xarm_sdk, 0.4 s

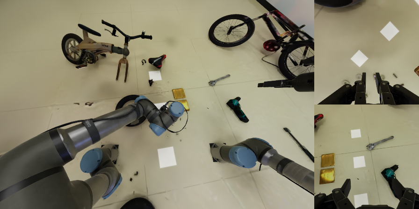R 370 -517 422, 48 -2 -87, 0 -100 2, 87. L 238 -24 95, 0 1 -100, 79 -62 0, 24. Camera 105 87 807, 37 -3 -93, -1 -100 3
right.set_servo_cartesian([369.8, -516.9, 421.7, 178.5, -29.0, 0.7])
right.set_gripper_position(849)
left.set_servo_cartesian([238.2, -23.5, 95.0, -179.8, -0.2, 52.0])
left.set_gripper_position(228)

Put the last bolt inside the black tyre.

left.set_servo_cartesian([222.8, -78.4, 61.3, -179.8, -0.2, 62.3])
left.set_gripper_position(226)
